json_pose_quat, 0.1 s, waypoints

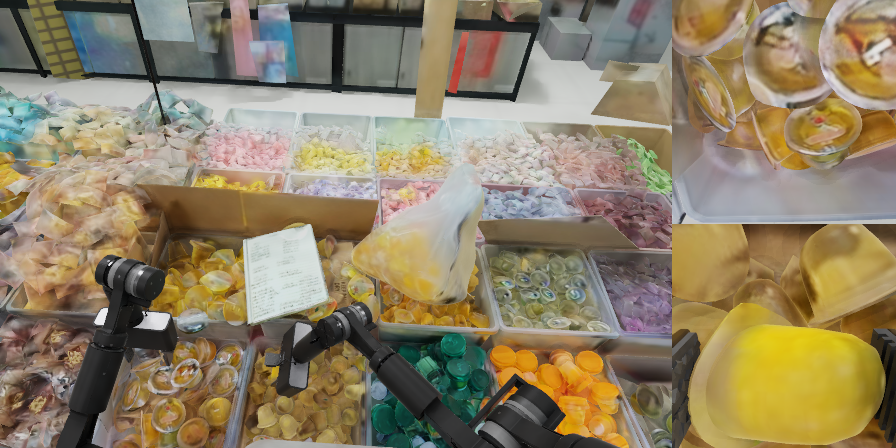R 520 160 12, 16 43 -89, 98 0 18, 53. L 483 430 114, 0 1 -100, -3 -100 -1, 80. Camera -20 24 1006, 73 2 -68, 5 -100 3
{"right": {"position": [0.520, 0.160, 0.012], "rotation": [0.092, -0.675, -0.699, -0.215], "gripper": 0.053}, "left": {"position": [0.483, 0.430, 0.114], "rotation": [0.007, -1.000, 0.013, 0.002], "gripper": 0.080}}

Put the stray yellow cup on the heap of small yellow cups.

{"right": {"position": [0.518, 0.160, 0.007], "rotation": [0.093, -0.676, -0.699, -0.213], "gripper": 0.046}}
